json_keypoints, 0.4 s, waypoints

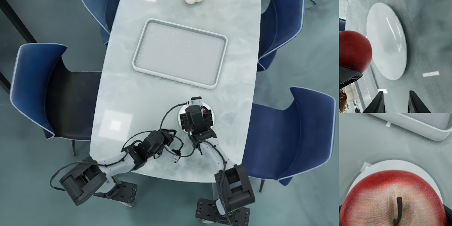R 361 -46 90, 65 15 -74, 33 -94 9, 79. L 260 29 74, 66 -47 -58, -48 33 -81, 25. Camera -116 -38 1499, 31 7 -95, 21 -98 0
{"right": {"points": [282.6, -64.2, 179.7, 344.3, 0.8, 85.8, 376.9, -92.4, 95.0]}, "left": {"points": [180.4, 85.6, 144.5, 249.2, 36.7, 56.4, 270.6, 22.0, 92.5]}}

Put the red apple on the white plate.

{"right": {"points": [282.7, -65.1, 176.4, 345.2, -5.1, 82.3, 374.6, -88.3, 90.5]}, "left": {"points": [180.8, 86.8, 145.6, 249.3, 37.8, 57.2, 271.0, 23.0, 93.6]}}
